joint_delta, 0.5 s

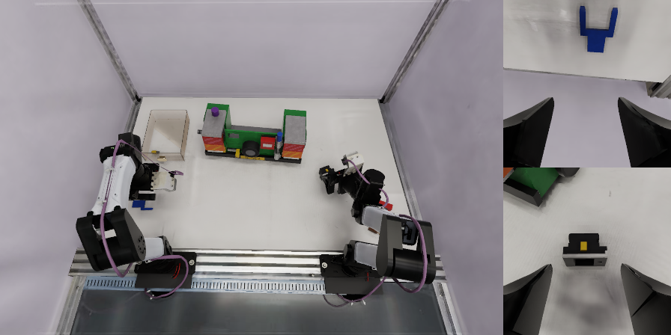R joints -9 72 12 35 -29 -14, 313 -282 61, 86 35 -37, 38 -93 1, 78. L joints 14 76 59 -67 -7 101, 216 419 124, 7 14 -99, -100 -6 -8, 72. Camera -173 12 956, 50 1 -87, 2 -100 -1

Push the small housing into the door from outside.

R500500500500500500501 L512545430569522520499
